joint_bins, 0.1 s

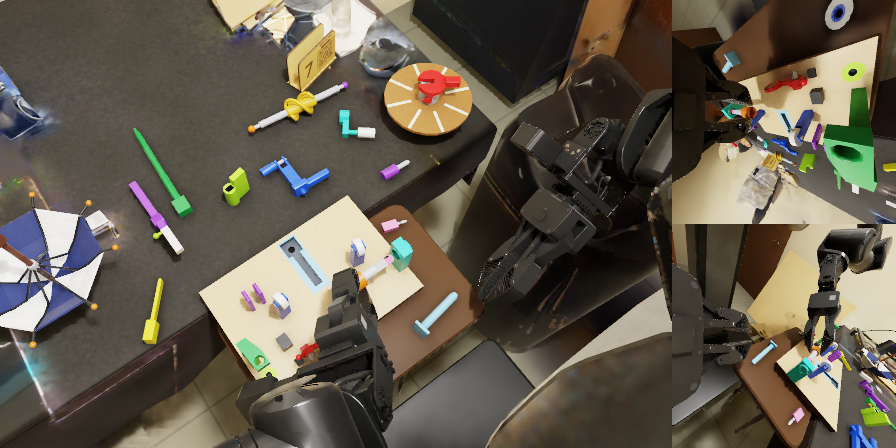R joints 20 -36 4 -121 -12 52 74, 199 -122 59, -14 84 -52, 72 -27 -63, 15. L joints -59 50 -110 -139 -159 -55 -27, 316 18 72, 57 -50 -65, 76 2 65, 23. Camera 134 182 787, 35 -24 -91, -58 -82 0

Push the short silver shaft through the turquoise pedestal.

128 128 128 128 128 128 128 44 129 126 128 129 128 125 126 0
